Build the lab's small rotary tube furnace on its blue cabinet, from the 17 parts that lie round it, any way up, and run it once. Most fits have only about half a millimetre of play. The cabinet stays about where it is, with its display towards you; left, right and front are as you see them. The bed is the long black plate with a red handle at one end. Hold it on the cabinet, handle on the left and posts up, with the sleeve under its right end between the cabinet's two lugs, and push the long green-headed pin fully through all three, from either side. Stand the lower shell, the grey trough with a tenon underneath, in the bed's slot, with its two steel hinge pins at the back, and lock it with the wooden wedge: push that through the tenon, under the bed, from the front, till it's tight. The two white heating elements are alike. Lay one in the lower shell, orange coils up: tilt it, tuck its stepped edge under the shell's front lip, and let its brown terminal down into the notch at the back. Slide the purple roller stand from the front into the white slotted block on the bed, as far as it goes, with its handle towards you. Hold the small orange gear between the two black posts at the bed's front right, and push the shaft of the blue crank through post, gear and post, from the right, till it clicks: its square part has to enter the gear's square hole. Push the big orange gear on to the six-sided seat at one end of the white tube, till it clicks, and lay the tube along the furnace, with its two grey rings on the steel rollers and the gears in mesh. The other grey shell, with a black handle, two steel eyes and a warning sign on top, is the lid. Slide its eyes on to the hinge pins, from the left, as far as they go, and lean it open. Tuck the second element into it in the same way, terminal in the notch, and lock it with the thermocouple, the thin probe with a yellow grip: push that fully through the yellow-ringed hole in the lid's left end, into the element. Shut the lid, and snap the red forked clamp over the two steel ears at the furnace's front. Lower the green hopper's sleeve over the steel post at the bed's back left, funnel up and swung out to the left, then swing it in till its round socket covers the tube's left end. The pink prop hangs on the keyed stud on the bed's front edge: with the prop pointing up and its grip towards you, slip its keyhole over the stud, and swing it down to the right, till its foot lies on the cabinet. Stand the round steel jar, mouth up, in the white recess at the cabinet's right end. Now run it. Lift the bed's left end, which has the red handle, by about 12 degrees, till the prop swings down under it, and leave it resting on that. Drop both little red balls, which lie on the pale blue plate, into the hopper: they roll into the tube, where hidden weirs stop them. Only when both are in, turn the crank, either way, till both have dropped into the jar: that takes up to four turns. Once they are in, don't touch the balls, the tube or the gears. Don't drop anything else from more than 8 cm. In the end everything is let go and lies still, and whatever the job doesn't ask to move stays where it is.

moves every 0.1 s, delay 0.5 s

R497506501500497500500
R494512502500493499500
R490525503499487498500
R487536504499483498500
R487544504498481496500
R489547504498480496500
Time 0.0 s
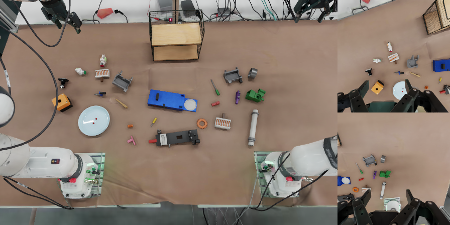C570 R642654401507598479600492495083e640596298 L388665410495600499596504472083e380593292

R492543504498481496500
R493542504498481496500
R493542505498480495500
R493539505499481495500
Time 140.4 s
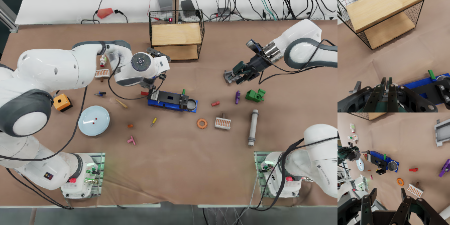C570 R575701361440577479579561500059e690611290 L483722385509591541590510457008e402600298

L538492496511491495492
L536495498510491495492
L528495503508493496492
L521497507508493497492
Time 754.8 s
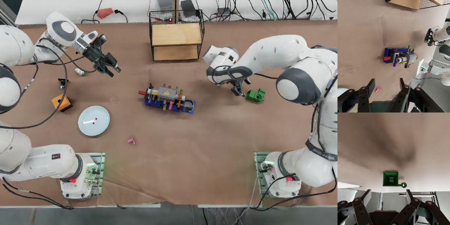C570 R614747371575556465542501591083e607625325 L431708380562569462575434501060e377598304

R501498498
R501499498
hold
hold
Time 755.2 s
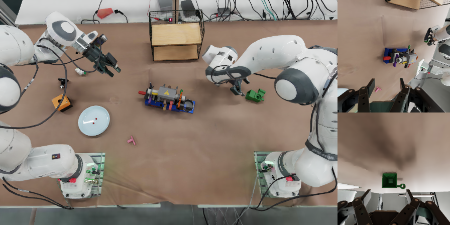C570 R613747372575556465542500591083e607626325 L431708380562569462575434501060e377598304

hold
R504503497500500499500
R507506495499499498500
R512509493
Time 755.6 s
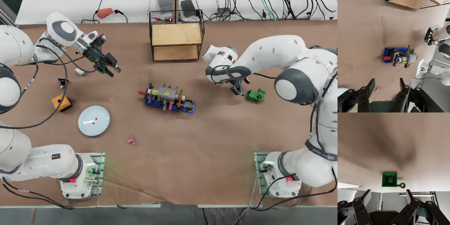C570 R614747372576555465542501591083e607626325 L431708380562569462575434501060e377598304

R515512491
R517513491
R516512492
R513511494
R511509495
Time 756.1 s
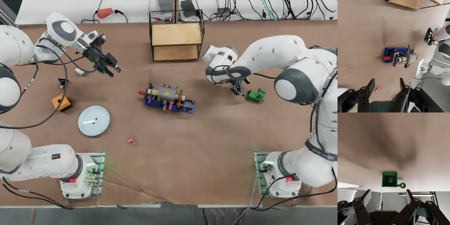C570 R614747371576555465542501591083e607626326 L431708380562569462575434501060e377598304

R510509495
R509508496
R509508496
R509507496
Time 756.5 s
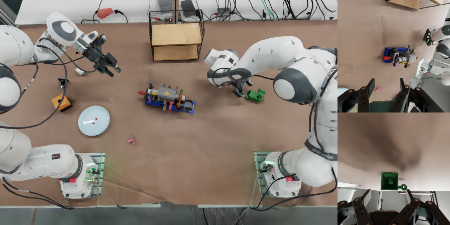C570 R618750369577552464541502591083e607627326 L431708380562569462575434501060e377598304

R508507496
R507506496
R506505497
R504504498
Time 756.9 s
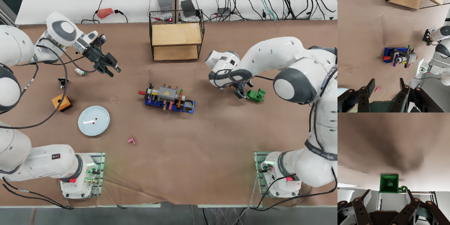C570 R620752368578552464541502591083e607627326 L431708380562569462575434501060e377598304

R504503498
R503503498
R503502497
R502500497
